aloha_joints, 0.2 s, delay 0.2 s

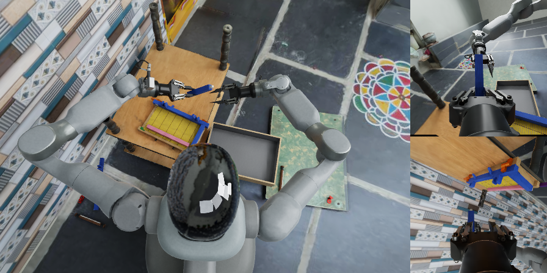R joints 27 49 -69 68 -104 -28 71, 518 4 580, -20 97 -17, -92 -24 -31, 41. L joints 126 26 -89 -99 -67 -2 41, 527 83 598, 27 -86 -44, -95 -16 -28, 22. Camera -41 0 1533, 36 2 -93, 9 -100 2
[2.199, 0.461, -1.551, -1.720, -1.169, -0.043, 0.714, 0.23, 0.467, 0.852, -1.203, 1.181, -1.810, -0.486, 1.234, 0.42]

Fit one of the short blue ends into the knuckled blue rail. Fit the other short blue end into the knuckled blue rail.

[2.199, 0.461, -1.551, -1.720, -1.169, -0.043, 0.713, 0.00, 0.412, 0.858, -1.124, 1.155, -1.769, -0.468, 1.241, 0.44]
